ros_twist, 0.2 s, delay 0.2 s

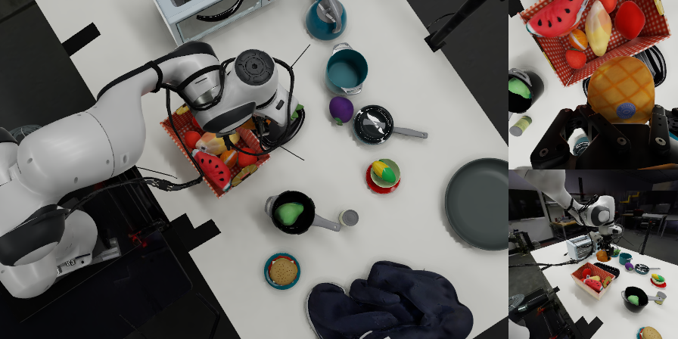R 592 -28 199, 0 -2 -100, 37 93 -1, 70. Camera 440 -251 1375, 6 9 -99, 84 -55 0

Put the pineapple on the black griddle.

twist: {linear: {x: 0.069, y: -0.021, z: -0.112}, angular: {x: 0.01, y: 0.00, z: -0.01}}
gripper: {position: 0.030}
